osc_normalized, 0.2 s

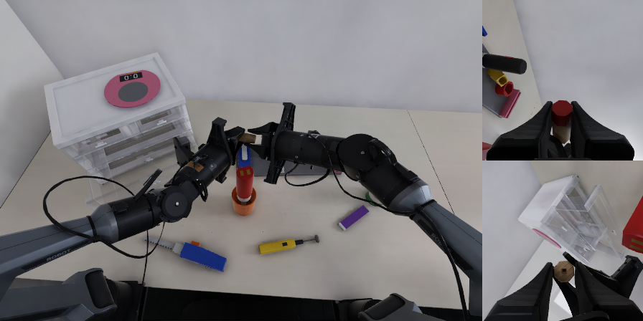R 318 -11 297, 46 77 -45, -83 19 -53, 23. L 329 24 291, 85 -48 -21, 23 -2 97, 19. Camera 3 -2 709, 53 3 -85, 7 -100 1

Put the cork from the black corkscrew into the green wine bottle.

[-0.002, 0.003, 0.000, 0.000, 0.000, 0.000, 1.00, 0.001, -0.002, 0.008, 0.001, -0.005, -0.003, 1.00]
